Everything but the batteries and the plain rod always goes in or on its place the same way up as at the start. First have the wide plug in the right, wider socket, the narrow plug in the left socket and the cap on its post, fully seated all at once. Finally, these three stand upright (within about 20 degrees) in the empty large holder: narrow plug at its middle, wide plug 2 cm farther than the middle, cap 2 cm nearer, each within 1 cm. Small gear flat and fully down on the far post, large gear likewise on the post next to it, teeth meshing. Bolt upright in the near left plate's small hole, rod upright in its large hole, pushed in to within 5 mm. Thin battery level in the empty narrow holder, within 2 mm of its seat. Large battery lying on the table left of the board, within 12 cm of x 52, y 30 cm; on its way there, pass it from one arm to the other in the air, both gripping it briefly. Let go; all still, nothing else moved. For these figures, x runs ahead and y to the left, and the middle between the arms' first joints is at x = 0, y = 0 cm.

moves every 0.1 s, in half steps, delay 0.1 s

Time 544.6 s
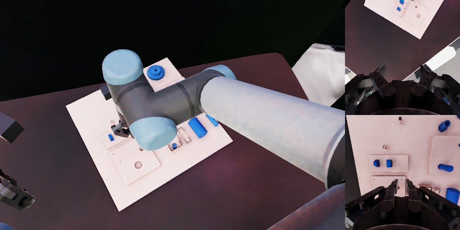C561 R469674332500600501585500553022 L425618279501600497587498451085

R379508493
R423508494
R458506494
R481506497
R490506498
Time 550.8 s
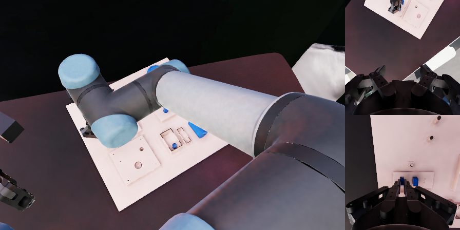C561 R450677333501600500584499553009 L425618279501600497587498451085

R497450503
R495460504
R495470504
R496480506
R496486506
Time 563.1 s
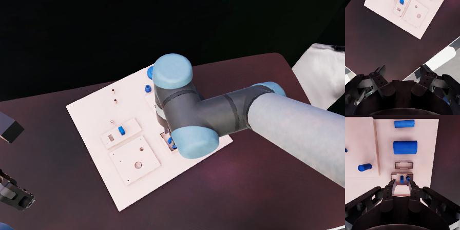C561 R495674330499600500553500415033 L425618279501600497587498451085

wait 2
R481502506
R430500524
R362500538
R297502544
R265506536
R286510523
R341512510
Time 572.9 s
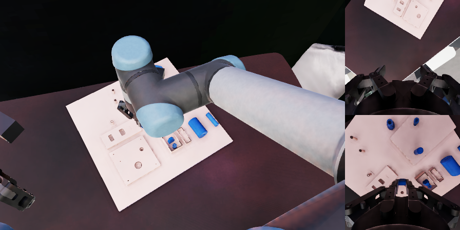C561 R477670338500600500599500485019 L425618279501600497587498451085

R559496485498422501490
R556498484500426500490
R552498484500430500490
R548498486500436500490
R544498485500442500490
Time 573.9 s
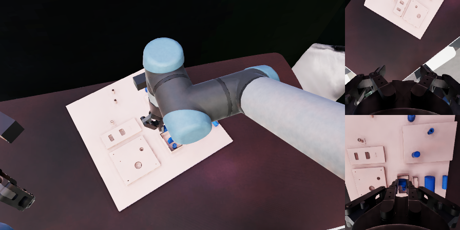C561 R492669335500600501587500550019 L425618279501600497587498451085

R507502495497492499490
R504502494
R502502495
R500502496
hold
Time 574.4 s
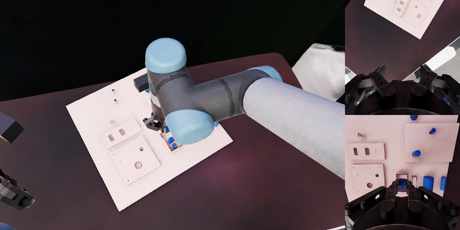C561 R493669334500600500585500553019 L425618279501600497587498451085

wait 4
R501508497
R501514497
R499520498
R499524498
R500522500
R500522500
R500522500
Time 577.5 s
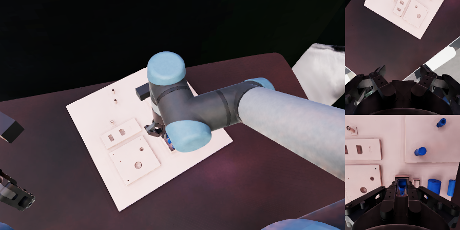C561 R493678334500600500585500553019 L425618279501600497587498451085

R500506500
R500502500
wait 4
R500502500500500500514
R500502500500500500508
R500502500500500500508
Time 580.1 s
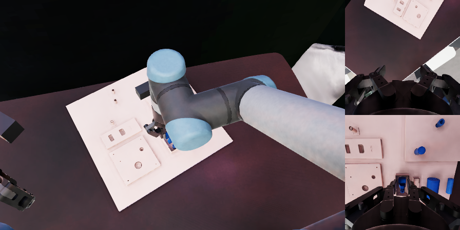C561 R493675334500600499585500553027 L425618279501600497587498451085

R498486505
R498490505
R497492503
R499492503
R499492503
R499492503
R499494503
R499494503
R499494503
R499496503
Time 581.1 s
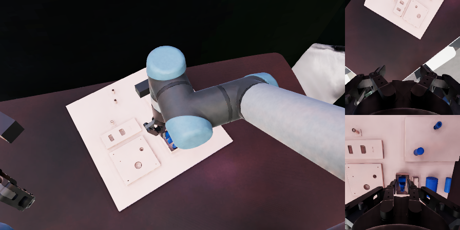C561 R493674334500600499585500553027 L425618279501600497587498451085

R499496503
R499496503
R499496503
R499496503
R499498503
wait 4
R519500509
R571500533500496500500
R636498557
R694500571500492500500
R722500570500492500500
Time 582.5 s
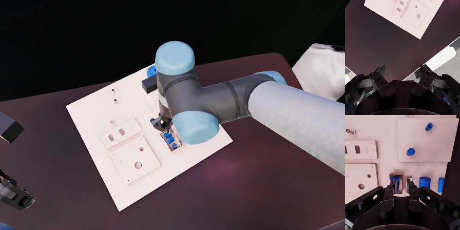C561 R500673338500600500584500554027 L425618279501600497587498451085

R700500553500494500500
R645502533
R592502517
R551502506
R524502500
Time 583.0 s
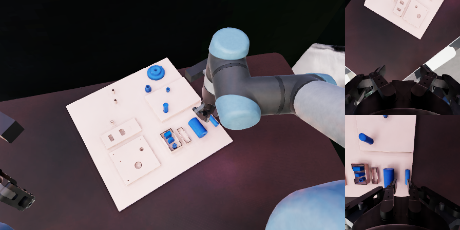C561 R525672346500600500583500556027 L425618279501600497587498451085

R513502499
R506504498
R505504496
R503504497
R503504497
R503504497
R503504497
R503504497
R503504497
R503502497
hold
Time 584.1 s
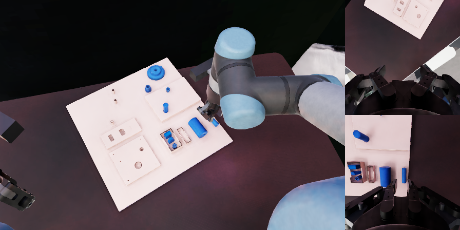C561 R527673346500600500583500556027 L425618279501600497587498451085

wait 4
R499508503
R498514505
R499522507
R499522507
R499524507
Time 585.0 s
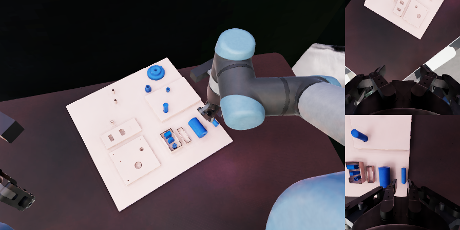C561 R527674346500600500583500556027 L425618279501600497587498451085

R498524505
R498524505
R498524505
R498522505
R500520504
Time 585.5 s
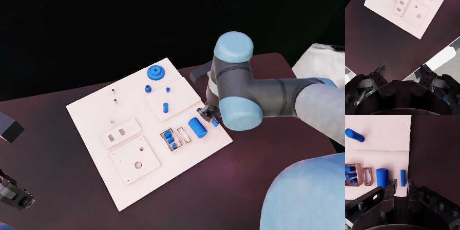C561 R527677347500600500583500556027 L425618279501600497587498451085

R499518503
R499518503
R499516503
R499516503
R499514503
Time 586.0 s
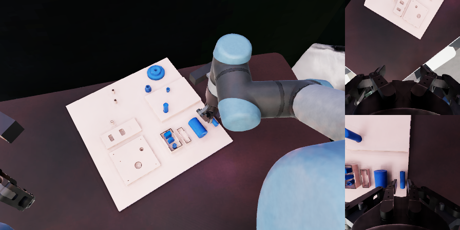C561 R527679348500600500583500556027 L425618279501600497587498451085

R499512503
R499512503
R499512503
R499512503
R499512503
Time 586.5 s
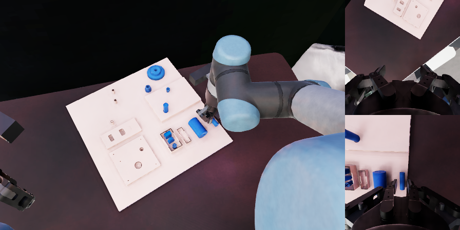C561 R527680348500600500583500556027 L425618279501600497587498451085

R499512503
R499512503
R499512503
R499512503
R498510501
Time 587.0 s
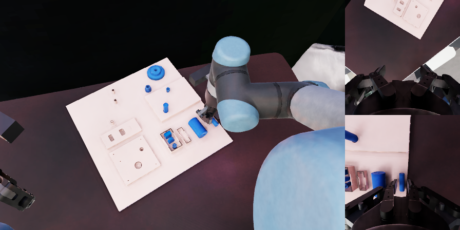C561 R527681349500600500583500556027 L425618279501600497587498451085

R498508501
R498506501
R498504501
R499502498
hold
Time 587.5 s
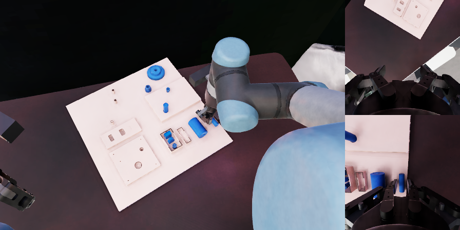C561 R527682349500600500583500556027 L425618279501600497587498451085

R500498500500498500473
R500498500500498500473
R500498500500500500473
hold
R500498500500500500482
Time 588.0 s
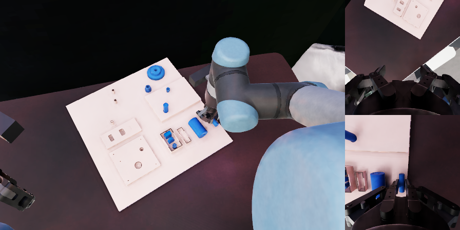C561 R527682349500600500582500557016 L425618279501600497587498451085

R499498498500500500487
R497498499500500500487
R497498499500500500487
R500498500
R500498500
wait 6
R498486501
R498474501
R498464501
R499456503
R499452503
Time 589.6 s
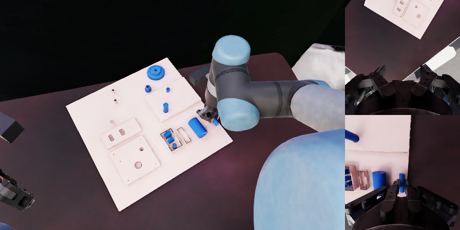C561 R527680348500600499583500556014 L425618279501600497587498451085

R499450503
R499450503
R499462503
R499474503
R499484503
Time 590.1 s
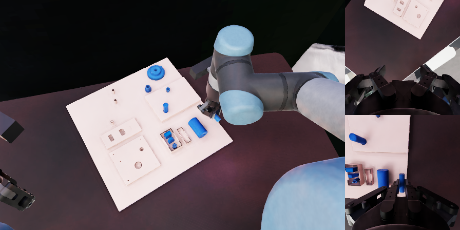C561 R527673348500600499583500556014 L425618279501600497587498451085

R499492503
R499496503
hold
hold
hold
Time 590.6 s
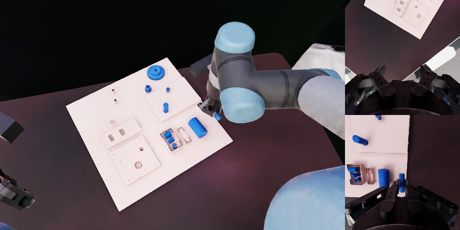C561 R527672349500600500583500556014 L425618279501600497587498451085

hold
R471502482
R409502437500504500490
R354502389500508500490
R342502372500508500490
R375502393500508500490
R420502426
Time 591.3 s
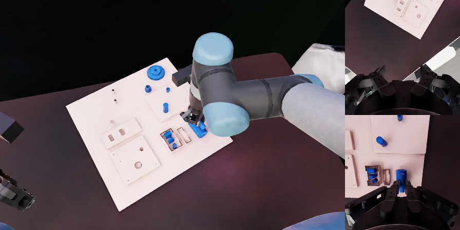C561 R513672339500600500584500555014 L425618279501600497587498451085

R457502456
R481502476
R492502486
R497502493
R499502494
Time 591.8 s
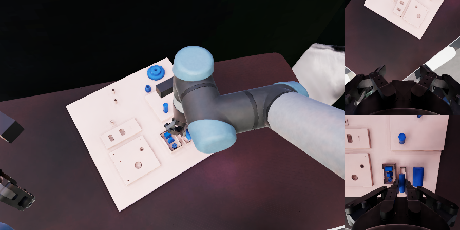C561 R505671332500600500585500553014 L425618279501600497587498451085

R500502496
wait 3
R501508502
R502514504
R500516504
R501520506
R501520506
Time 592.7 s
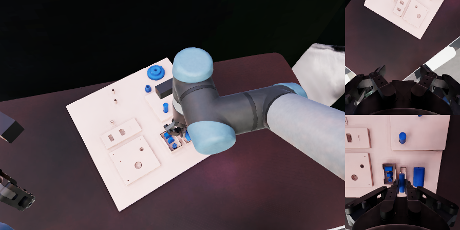C561 R505672332500600500585500553014 L425618279501600497587498451085

R501522506
R500518504
R500518504
R500516504
R500516504
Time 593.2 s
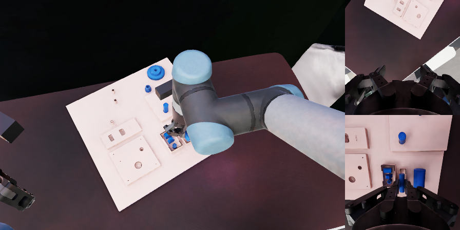C561 R505675333500600500585500553014 L425618279501600497587498451085

R500516504
R500516504
R502514504
R502512504
R501512502
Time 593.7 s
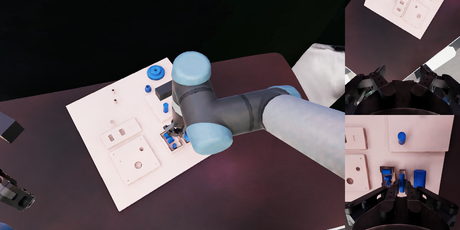C561 R505676334500600500585500553014 L425618279501600497587498451085

R501512502
R501512502
R501512502
R502512504
R501510502
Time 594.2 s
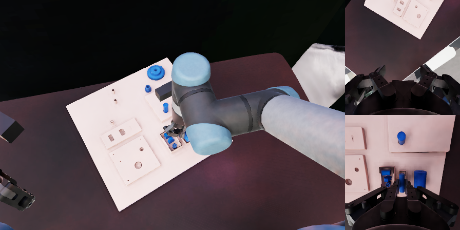C561 R505678334500600500585500553014 L425618279501600497587498451085

R501510502
R501508502
R501508502
R501508502
R501508502
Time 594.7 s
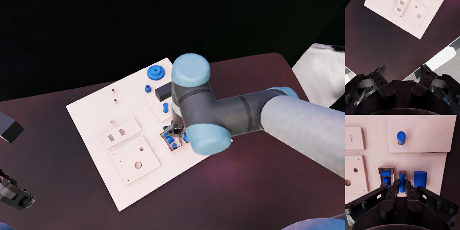C561 R505678334500600500585500553014 L425618279501600497587498451085

R501508502
R501508502
R501506502
R501506502
R501506502
R501508502
R501508502
R501506502
R501506502
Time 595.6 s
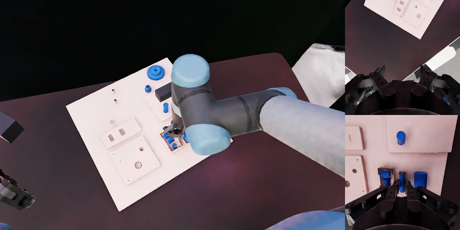C561 R505679334500600500585500553014 L425618279501600497587498451085

R502504499
R502504499
R502504499
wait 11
R499500503
hold
hold
hold
hold
hold
hold
hold
R499498503500500500514
R499498503500500500506
R499498503500500500506
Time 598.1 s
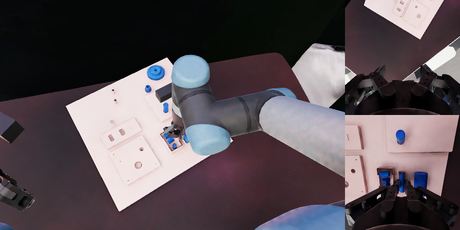C561 R505680334500600500585500553014 L425618279501600497587498451085

R499498503500500500506
hold
hold
hold
hold
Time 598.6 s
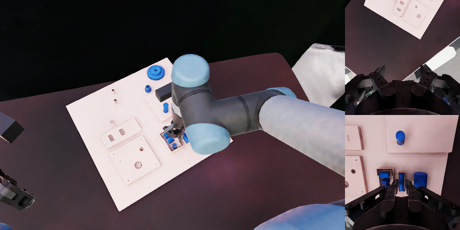C561 R505680335500600500585500553020 L425618279501600497587498451085

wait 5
R499498498
R499496498
R499484498500500500511
R499472498500500500511
R500460500500498500511
R500452500500498500511
R498448501
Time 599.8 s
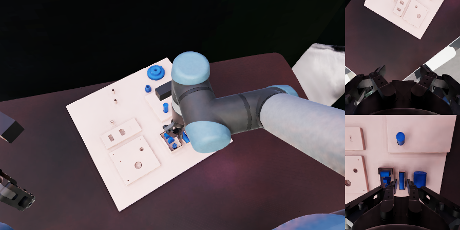C561 R505677334500600499585500553031 L425618279501600497587498451085

R498446501
R498446501
R498458501
R500470500
R500482500
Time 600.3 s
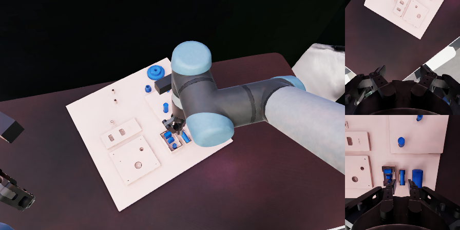C561 R505671335500600499585500553031 L425618279501600497587498451085

R500488500
R499492503
R499494503
R499494503
R499496503
R500496500
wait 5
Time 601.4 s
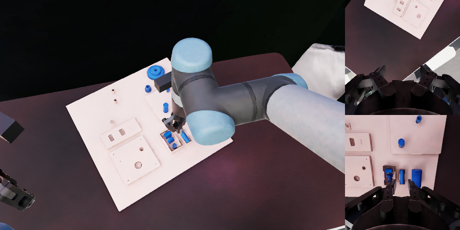C561 R505669335500600499584500554031 L425618279501600497587498451085

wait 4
R484500524
R447498579
R410500630
R399504644
R417504616
R444506577
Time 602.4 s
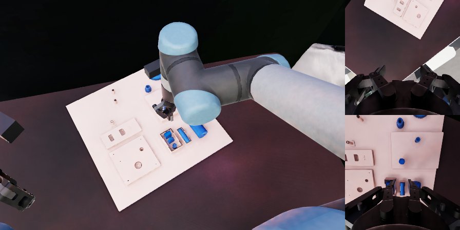C561 R497668346500600500584500554031 L425618279501600497587498451085

R468506542
R483504521
R491504510
R494502507
R497502503
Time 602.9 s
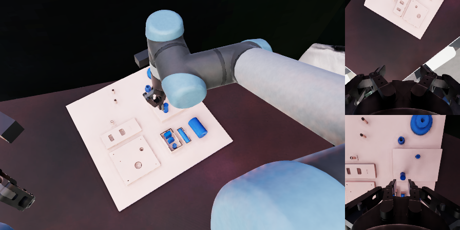C561 R492669353500600500584500554031 L425618279501600497587498451085

R497502503
R497502503
R497502503
R497502503
R499502503
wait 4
R499506503
R499510503
R500512504
R498514505
R498514505
